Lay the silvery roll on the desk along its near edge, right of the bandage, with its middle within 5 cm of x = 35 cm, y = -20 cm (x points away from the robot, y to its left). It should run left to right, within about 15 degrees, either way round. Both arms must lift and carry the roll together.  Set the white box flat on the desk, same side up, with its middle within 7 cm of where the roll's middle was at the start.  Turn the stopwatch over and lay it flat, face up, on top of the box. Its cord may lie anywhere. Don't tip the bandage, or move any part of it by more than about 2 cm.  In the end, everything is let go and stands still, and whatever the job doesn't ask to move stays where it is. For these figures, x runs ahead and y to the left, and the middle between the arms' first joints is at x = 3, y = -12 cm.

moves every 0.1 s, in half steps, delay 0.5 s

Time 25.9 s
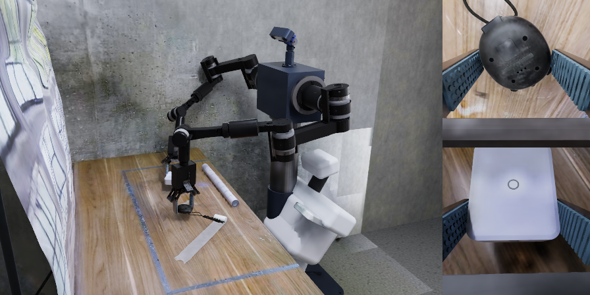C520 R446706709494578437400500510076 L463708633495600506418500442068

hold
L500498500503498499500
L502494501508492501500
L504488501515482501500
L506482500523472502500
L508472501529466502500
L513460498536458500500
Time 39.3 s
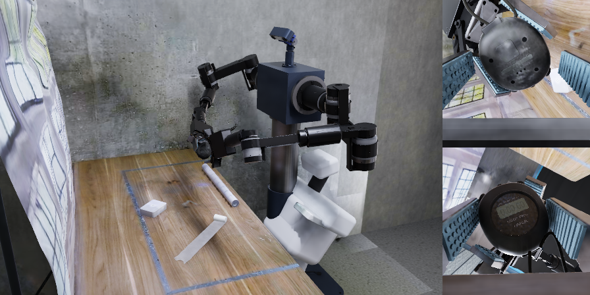C520 R486643629510521403587546519065 L484643634454545577524589462082

R496496518 L507492486
R498496516 L507492487
R499494515 L507490487
R497494514 L506490489
R497496509 L505494491
R498490512 L505486491
R499482515 L507478487
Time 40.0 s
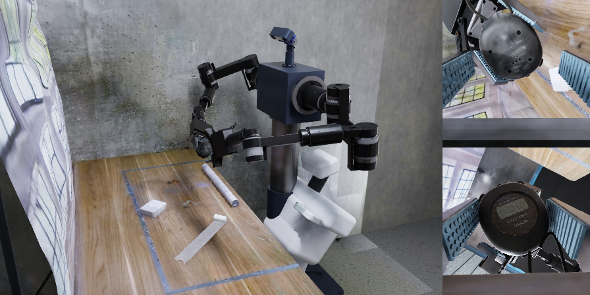C520 R486643633510521403587545519065 L486641632454545577524589462082

R499486510 L505484491
R497484508 L502484494
R497478508 L504476495
R498484506 L504482495
R499494502 L501494498
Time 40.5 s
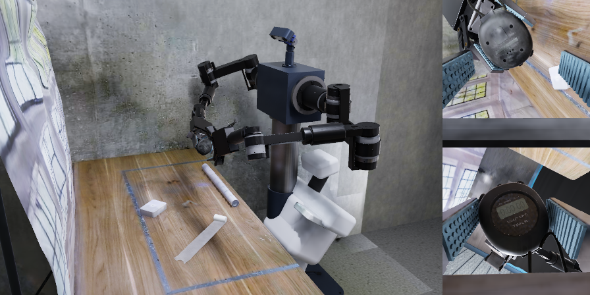C520 R485640636509521403587545518065 L487638630454545577524589462082

hold
hold
hold
R498504499499500502500
R493512495502498513500
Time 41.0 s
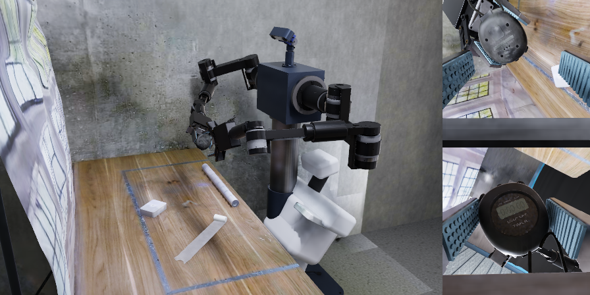C520 R485637637509521403587545518065 L488634628454545577524589462082

R487526489505496529500
R480540484506492542500
R472554484507490551500
R464566483510488561500
R457576483514486569500
R448586484518482574500
R446592489521480579500
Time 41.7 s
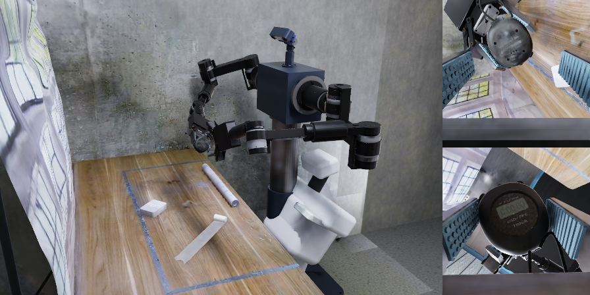C520 R482641636508525403579558521065 L488634628454545577524589462082

R440594496524478581500
R434598502529476580500
R429596509531474579500
R424594518535472576500
R424586524537472570500
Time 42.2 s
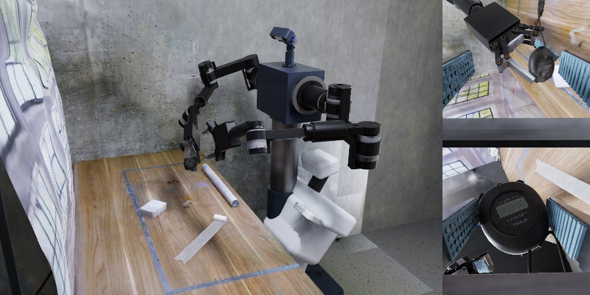C520 R468662632498542409517590541065 L488634628454545577524589462082

R424576528537474564500
R429566534536476560500
R437554535535478551500
R443546535531480543500
R456532529524484534500
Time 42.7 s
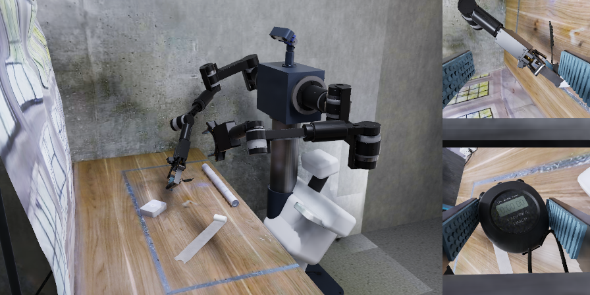C520 R450686635483560422450563559065 L488634628454545577524589462082

R467522522519488524500
R481512512512494513500
R494504504
hold
hold
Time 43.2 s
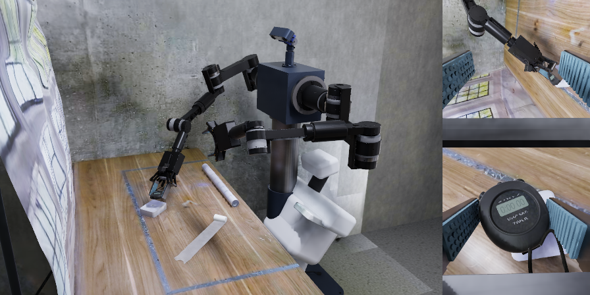C520 R431702645464570438418508556065 L488634628454545577524589462082

hold
hold
R501512503
R505524504
R503518503
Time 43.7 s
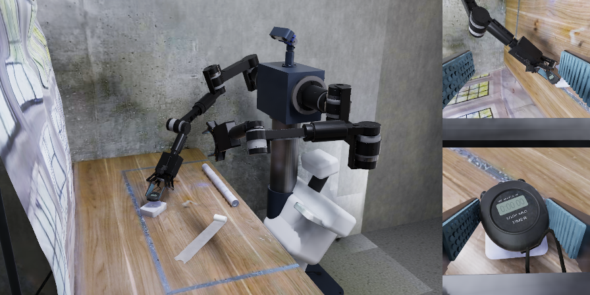C520 R429703647462571441416500554065 L488634628454545577524589462082

R501514503
R500516500
R501514498
R503510499
R502506501500500500520
R500502500500500500520
R500500500500500500517
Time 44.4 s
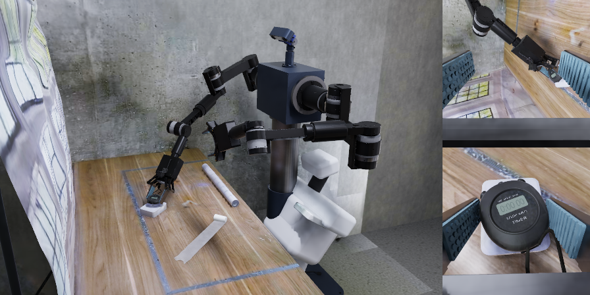C520 R429708648462572442416499554065 L488634628454545577524589462082

R500500500500500500507
hold
hold
hold
R500488500
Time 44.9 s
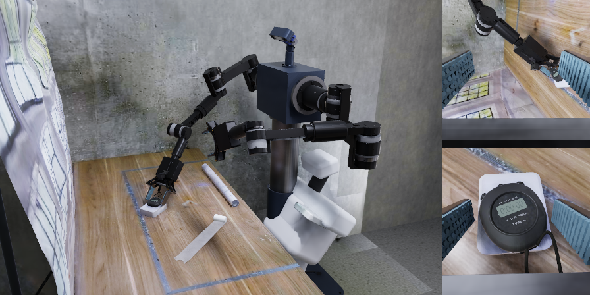C520 R429710648462572442416499554080 L488634628454545577524589462082

R500478500
R498472499
R497472501
R499482502
R499482502
R498474499
R498480499
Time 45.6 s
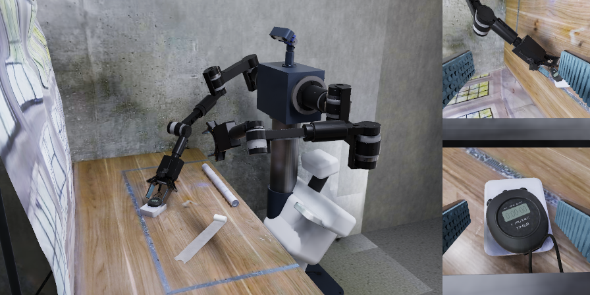C520 R430707647462572441416500554083 L488634628454545577524589462082

R500482500
R500476500
R498482499
R497482501
R500474500
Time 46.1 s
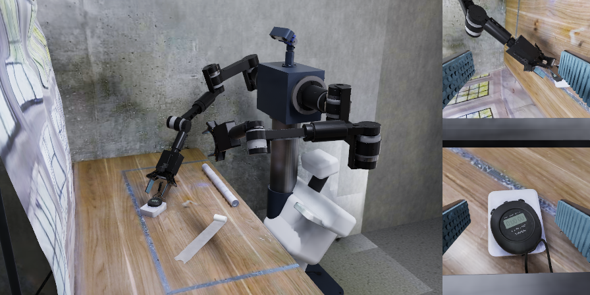C520 R430700647462571441416500554083 L488634628454545577524589462082

R498482499
R499496502
hold
hold
hold
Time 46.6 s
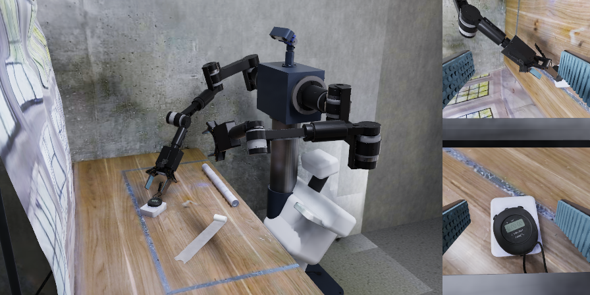C520 R430696647462572441416500554083 L488634628454545577524589462082

hold
hold
hold
hold
hold
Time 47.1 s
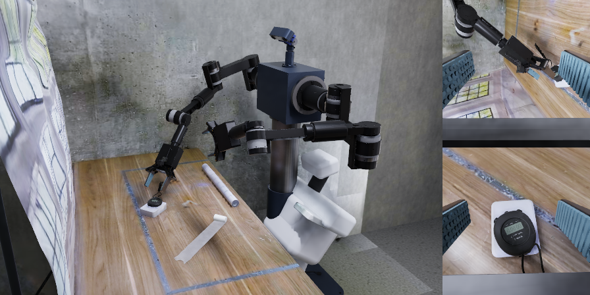C520 R430694647462571441416500554083 L488634628454545577524589462082

hold
hold
hold
hold
hold
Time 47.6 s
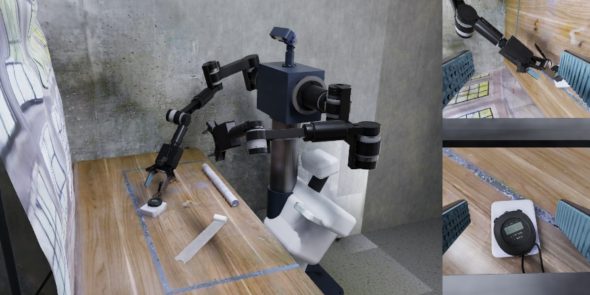C520 R430694647462571441416500554083 L488634628454545577524589462082

hold
hold
hold
hold
hold
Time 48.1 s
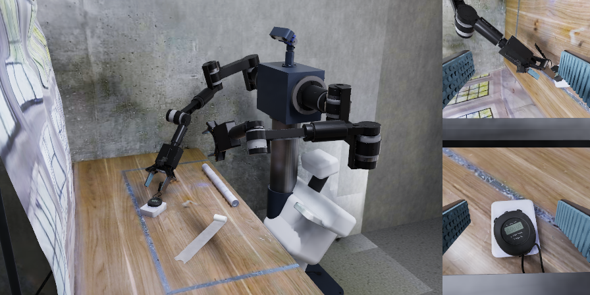C520 R430694647462571441416500554083 L488634628454545577524589462082

done
